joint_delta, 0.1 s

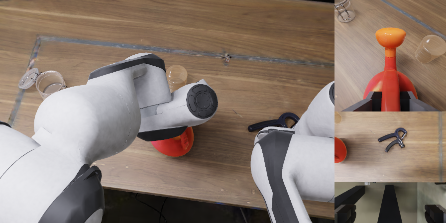R joints -1 -39 1 -158 -1 120 46, 332 -250 325, 1 -2 -100, 0 -100 2, 78. L joints -29 13 2 -135 46 149 -65, 478 38 150, 30 27 -92, 69 -73 1, 17. Camera 25 -15 1135, 42 5 -91, 13 -99 0

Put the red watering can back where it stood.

L494540503530512502484494
